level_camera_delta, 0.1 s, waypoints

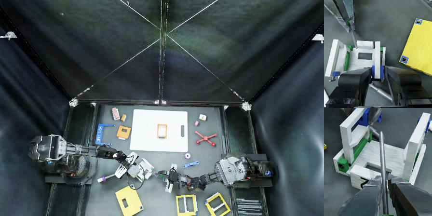R -6 1200 141, -94 22 26, 26 -2 96, 5. L -122 1191 150, 44 84 -32, -61 2 -79, 20. Camera 1254, 2 91 42, 100 -3 0

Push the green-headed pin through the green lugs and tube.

R500500500500500500495 L491521500501500505480
